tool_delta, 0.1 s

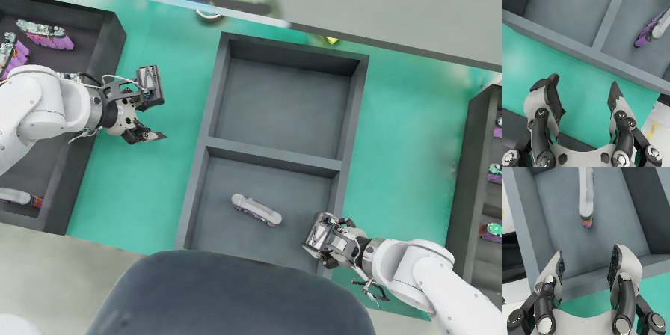R 131 907 60, -63 71 32, 48 2 88, 60. L -190 830 281, 61 78 15, 24 0 -97, 59. Camera 1068, 0 98 22, 100 0 0

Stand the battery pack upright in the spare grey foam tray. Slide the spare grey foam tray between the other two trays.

R507516449497500498501 L500500500500500500501
